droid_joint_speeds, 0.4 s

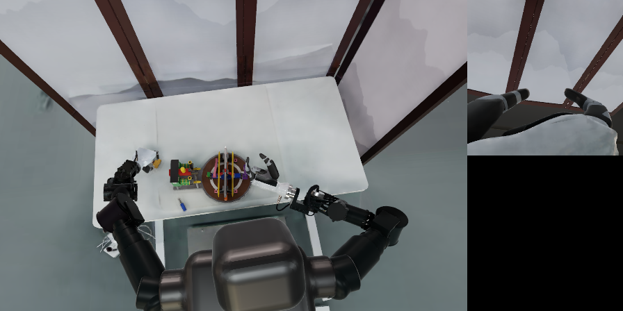R joints 39 -42 21 107 122 4 -22, 396 -72 282, 97 15 21, -7 94 -35, 39, tips -32 126 186, -37 180 193, -34 130 137, -57 133 135, -75 133 133. L joints -70 27 52 -36 45 15 -25, 504 353 18, -11 -23 -97, 89 -45 0, 45, tips 50 121 184, 56 180 191, 48 129 136, 70 130 131, 89 132 128. Camera 40 19 1244, 36 -2 -93, -8 -100 -2

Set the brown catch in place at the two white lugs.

[0.00, 0.00, 0.00, 0.00, 0.00, 0.00, 0.00, 0.53, 0.000, 0.000, 0.000, 0.000, 0.000, 0.000, 0.000, 0.000, 0.000, 0.000, 0.000, 0.000, 0.000, 0.000, 0.000, 0.05, -0.04, -0.01, 0.10, -0.01, -0.02, -0.03, 0.72, -0.005, 0.013, -0.004, -0.003, -0.020, -0.002, 0.000, 0.000, 0.000, 0.000, 0.000, 0.000, 0.000, 0.000, 0.000]
